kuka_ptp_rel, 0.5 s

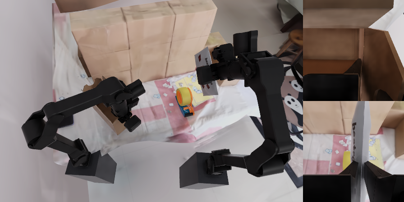R joints 13 76 100 -74 -5 -6, 298 -227 349, 61 22 -76, 35 -94 1, 4. L joints -51 85 73 -78 -2 -9, 161 124 154, 2 2 -100, -67 -74 -3, 2. Camera -140 -7 845, 50 1 -87, 6 -100 2

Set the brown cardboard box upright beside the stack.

R: GRIP(0.0)
L: PTP_REL {A1 -11.47, A2 21.83, A3 22.59, A4 -1.07, A5 -0.45, A6 -5.13}
L: GRIP(0.0)
